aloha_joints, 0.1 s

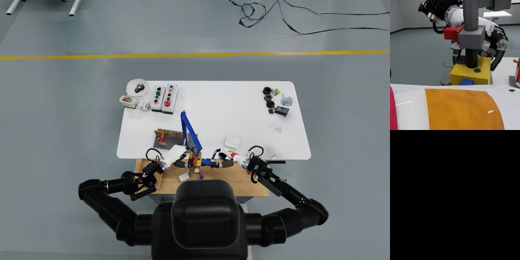R joints 20 -45 52 119 -57 11 -24, 315 -74 214, -22 96 -18, 97 21 -8, 13, tips -70 116 180, -79 161 199, -69 120 144, -87 119 134, -108 124 126. L joints -51 46 -6 -122 79 25 27, 327 31 199, -19 -87 -46, 98 -20 -3, 64, tips -1 128 174, 1 212 182, 17 144 132, 32 153 122, 53 161 116. Camera -15 8 1237, 44 1 -90, 1 -100 -1
[-0.892, 0.809, -0.107, -2.135, 1.385, 0.429, 0.479, 0.68, -0.001, 0.128, 0.174, 0.001, 0.212, 0.182, 0.017, 0.144, 0.132, 0.032, 0.153, 0.122, 0.053, 0.161, 0.116, 0.354, -0.790, 0.908, 2.077, -0.997, 0.186, -0.416, 0.14, -0.070, 0.116, 0.180, -0.079, 0.161, 0.199, -0.069, 0.120, 0.144, -0.087, 0.119, 0.134, -0.108, 0.124, 0.126]

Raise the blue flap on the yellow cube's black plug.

[-0.892, 0.809, -0.107, -2.135, 1.384, 0.429, 0.479, 0.52, -0.001, 0.128, 0.174, 0.001, 0.212, 0.182, 0.017, 0.144, 0.132, 0.032, 0.153, 0.122, 0.053, 0.161, 0.116, 0.499, -0.773, 0.888, 2.136, -0.929, 0.199, -0.655, 0.00, -0.070, 0.117, 0.180, -0.079, 0.161, 0.199, -0.069, 0.120, 0.144, -0.087, 0.119, 0.134, -0.108, 0.124, 0.126]
